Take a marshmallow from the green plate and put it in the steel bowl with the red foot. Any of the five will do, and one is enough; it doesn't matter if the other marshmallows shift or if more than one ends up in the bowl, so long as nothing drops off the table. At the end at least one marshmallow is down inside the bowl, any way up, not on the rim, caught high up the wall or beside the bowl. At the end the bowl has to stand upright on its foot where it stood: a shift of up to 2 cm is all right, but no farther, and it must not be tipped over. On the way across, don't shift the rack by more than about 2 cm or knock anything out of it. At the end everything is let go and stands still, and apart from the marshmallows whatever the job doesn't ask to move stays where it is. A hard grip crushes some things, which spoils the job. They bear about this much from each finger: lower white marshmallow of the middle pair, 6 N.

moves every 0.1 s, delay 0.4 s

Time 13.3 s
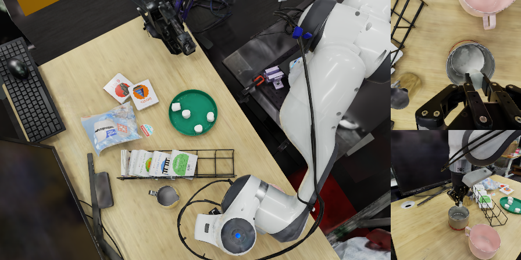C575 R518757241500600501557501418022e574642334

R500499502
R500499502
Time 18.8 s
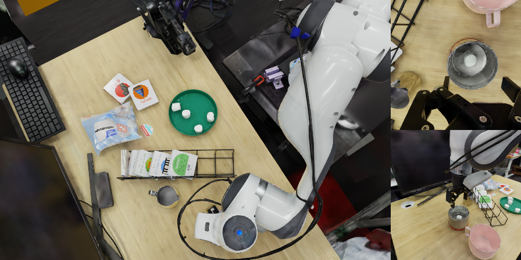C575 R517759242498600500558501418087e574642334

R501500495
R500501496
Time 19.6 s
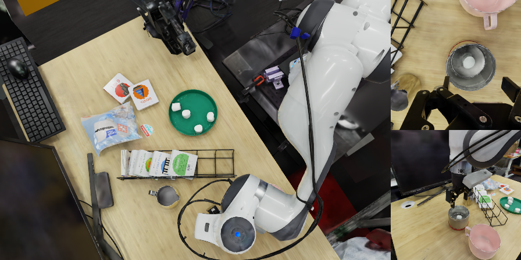C575 R518759241500600500557500418087e574642334

hold
hold
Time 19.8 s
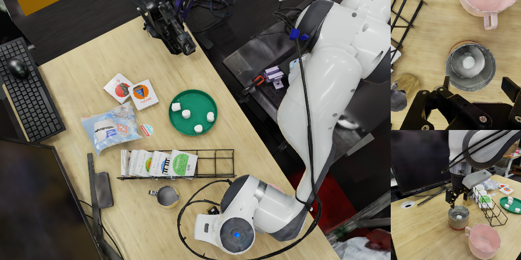C575 R518759241501600501558500418087e573643334

hold
hold
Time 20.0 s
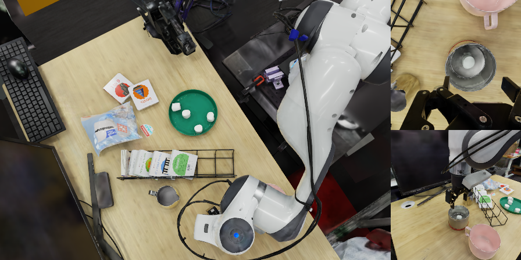C575 R517760241501600501558500418087e573643333

hold
hold
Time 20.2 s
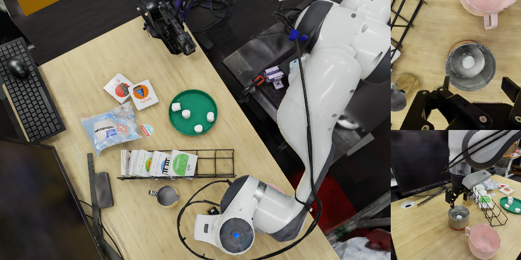C575 R517759241501600500558500418087e573643333

hold
hold
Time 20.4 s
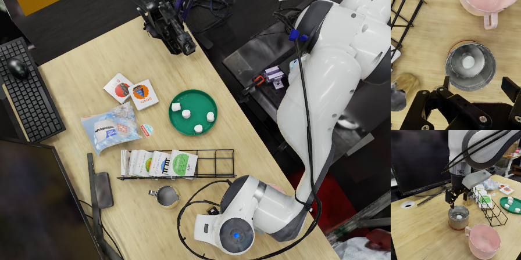C575 R517759241501600500558500418087e573643333

hold
hold
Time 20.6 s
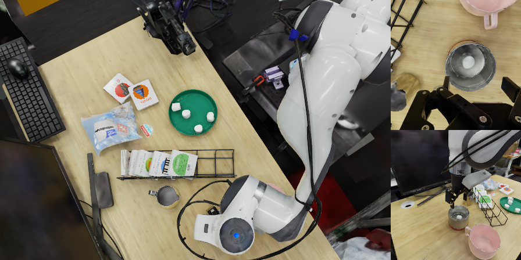C575 R517759241501600500558500418087e573643333

hold
hold
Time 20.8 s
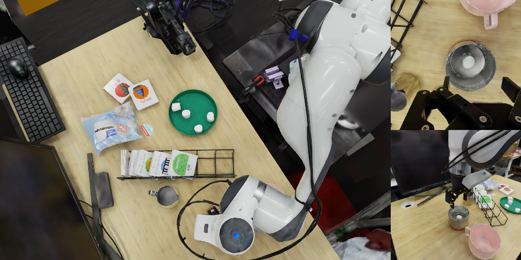C575 R517759241501600500558500418087e573643333

done
